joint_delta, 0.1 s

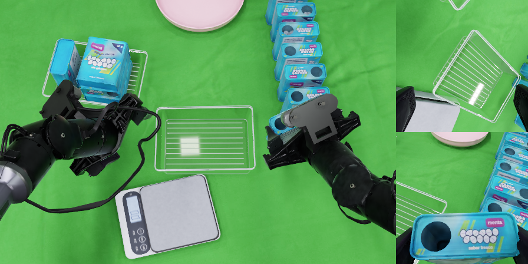R joints 30 84 -34 57 -16 -57, 347 -161 165, 77 21 -60, 35 -93 11, 81. L joints -17 95 -56 -32 30 -33, 352 125 150, 37 -39 -84, 49 -69 54, 90. Camera 12 29 948, 38 -3 -92, -8 -100 0

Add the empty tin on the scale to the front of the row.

R469585506515408642494 L519510560699310504488
